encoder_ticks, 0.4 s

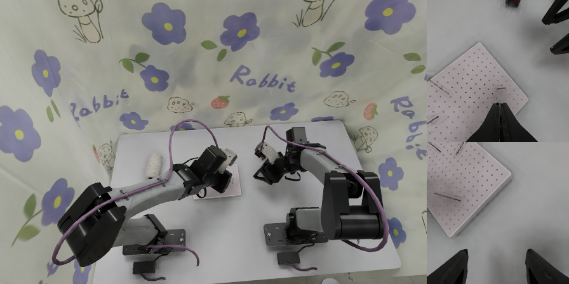R joints -3 74 31 -36 -35 -42, 211 -143 73, 18 56 -81, 71 -64 -29, 46. L joints -51 71 32 -14 3 -13, 191 -15 106, 35 -51 -79, -65 -73 18, 0. Camera -149 37 898, 52 -2 -86, -6 -100 -1
2019,2894,2398,1642,1653,1571,46,1473,2853,2413,1892,2082,1896,0

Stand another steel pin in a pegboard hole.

2019,2894,2398,1642,1653,1571,46,1402,2850,2244,2284,2030,2004,0
